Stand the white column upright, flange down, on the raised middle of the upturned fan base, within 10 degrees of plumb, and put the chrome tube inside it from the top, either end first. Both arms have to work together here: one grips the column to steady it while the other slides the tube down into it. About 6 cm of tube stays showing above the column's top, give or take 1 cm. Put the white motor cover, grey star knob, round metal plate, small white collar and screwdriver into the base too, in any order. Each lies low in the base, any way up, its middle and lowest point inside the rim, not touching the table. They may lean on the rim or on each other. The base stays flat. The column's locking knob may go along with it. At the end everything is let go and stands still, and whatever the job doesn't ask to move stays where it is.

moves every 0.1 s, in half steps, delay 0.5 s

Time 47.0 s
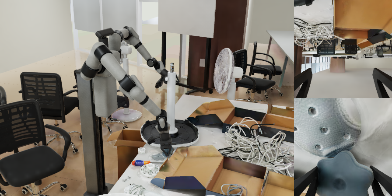C520 R528737651515599499504500600071e470618639 L554664778574558467541500591088e460575805

R499430498
R496448508
R494476506
R493496498
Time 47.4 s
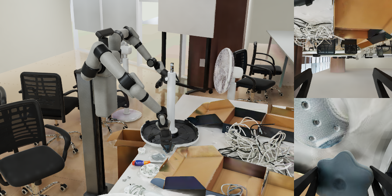C520 R529726654517599500504499600071e469612637 L554664778574558467541500591088e460575805

R495502493
R495502493
R496502495
R496502495
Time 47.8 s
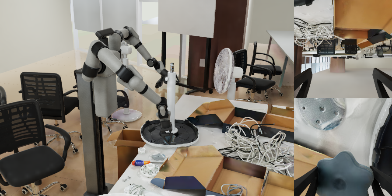C520 R530717655517598500504500600071e468605634 L554664778574558467541500591088e460575805

R497502497
R497502497
R497502497
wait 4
R485498523
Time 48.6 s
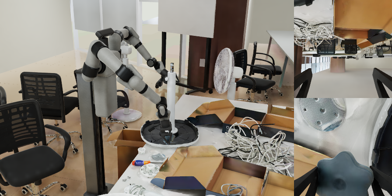C520 R529717655517599499504500600071e468604634 L554664778574558467541500591088e460575805

R470494547
R463492562
R470488558
R470490553499498498490
R468492552
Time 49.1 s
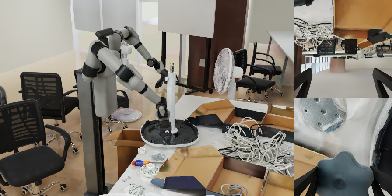C520 R526718657516599499505501600071e467604633 L554664778574558467541500591088e460575805

R467492557
R468490558
R467492557
R466492559
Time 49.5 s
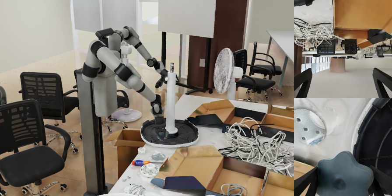C520 R518717670515599499503500600071e466602632 L554664778574558467541500591088e460575805

R466492559
R470494564
R475494571
R473496573
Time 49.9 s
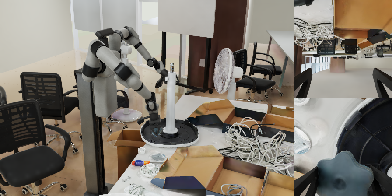C520 R511715680515599499504501600071e466602633 L554664778574558467541500591088e460575805

R479500576
R488502579502498499490
R493500581
R500500581
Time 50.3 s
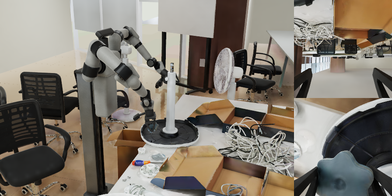C520 R503714693516599498504501600071e467604635 L554664778574558467541500591088e460575805

R510502579
R520502578
R518502579
R519502580502498499490
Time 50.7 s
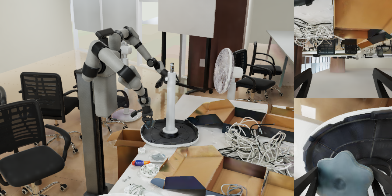C520 R499715705515599498503502600071e471608639 L554664778574558467541500591088e460575805

R521502582
R517524570
R509546560
R505536538
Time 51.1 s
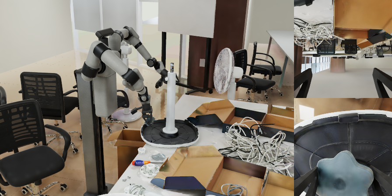C520 R501716721515599498502502600071e476615649 L554664778574558467541500591088e460575805

R499542520
R502556510
R499558504
R496544506
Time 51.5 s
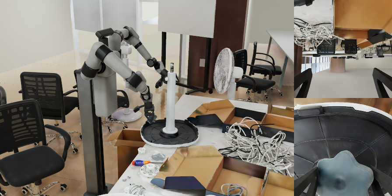C520 R505722733515599498504502600071e478622658 L554664778574558467541500591088e460575805

R502518512504498499520
R504504511503498497520
R503500508501498497518
R502500506
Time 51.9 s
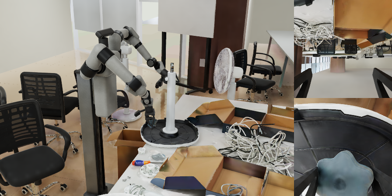C520 R504731733515599497503502600071e477628663 L554664778574558467541500591088e460575805

R504498505
R505498502
R505498502
R505470502
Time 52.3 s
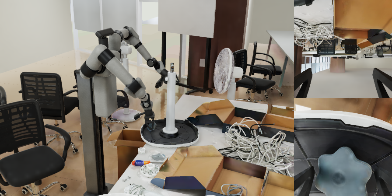C520 R504734734516599498503501600089e477631664 L554664778574558467541500591088e460575805

R503444503
R504414492
R509400478
R504414441
R497430420
R498450424
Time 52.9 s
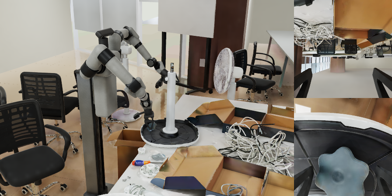C520 R502726736515599500500500600090e477625660 L554664778574558467541500591088e460575805

R501460444
R506478475
R508488497
R508496505
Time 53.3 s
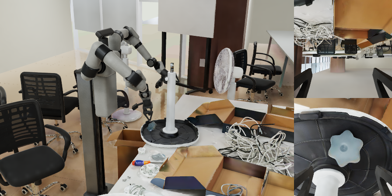C520 R500710725515599499500501600090e477614651 L554664778574558467541500591088e460575805

R506496506
R506496506
R506496506
R506496506
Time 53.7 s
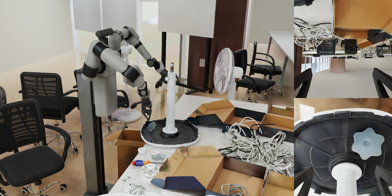C520 R500707719516599498502502600090e475608645 L554664778574558467541500591088e460575805

R506496506
R505498502
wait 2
R511502494e499500498
R533510475503498497500e493500488
R561522440503496497500e487502475
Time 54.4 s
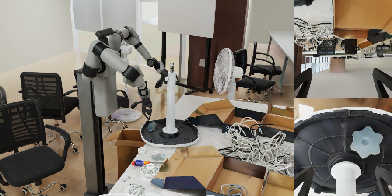C520 R500707720516599498502501600090e475608645 L554664778574558467541500591088e460575805

R579534395501498497500e477502461
R577542355500500500500e470502453
R560544325498498505500e467500450
R536542302495500510500e463498452
R509536290495504517500e461498452
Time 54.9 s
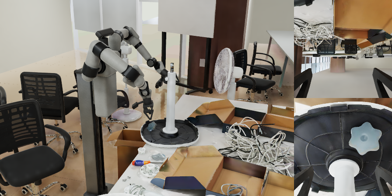C520 R508708714518598502499498600090e473608642 L554664778574558467541500591088e460575805

R480528299495508521500e463498458
R462518320496510523500e466498465
R457510364497508520500e473498474
R469504415498506511500e484500485
